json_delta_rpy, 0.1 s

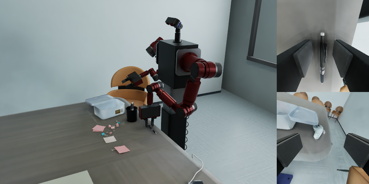R 284 -429 139, 92 0 -38, 11 -96 27, 78. L 289 177 22, 0 -1 -100, -100 -2 0, 34. Camera 939 1740 890, -32 -88 -34, -94 34 0

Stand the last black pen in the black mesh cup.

{"left": {"position": {"x": -0.8, "y": -1.1, "z": -0.7}, "rotation": {"roll": 0.2, "pitch": 0.2, "yaw": -0.3}, "grip": 0.00}}
